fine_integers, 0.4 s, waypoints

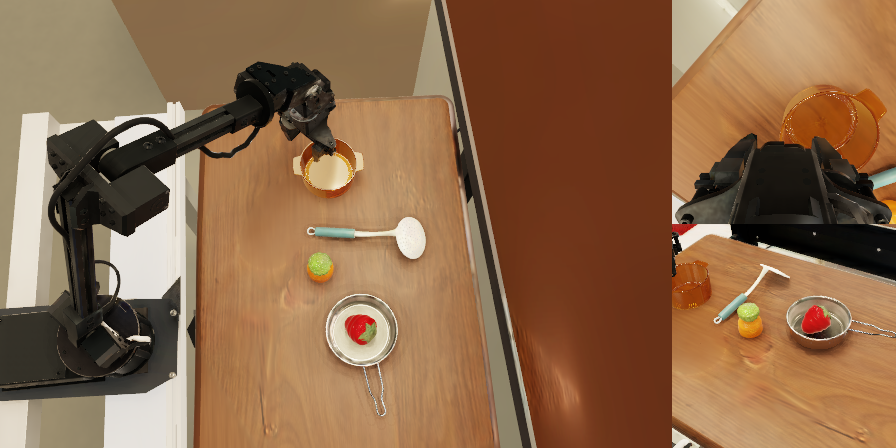R 273 248 63, 0 0 -100, 69 -72 0, 45. Camera 277 -122 829, 3 30 -95, 100 -10 0
27342,24782,6306,-29133,-11675,-53,4542

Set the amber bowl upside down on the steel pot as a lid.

27319,24825,3779,-29153,-11539,106,3046
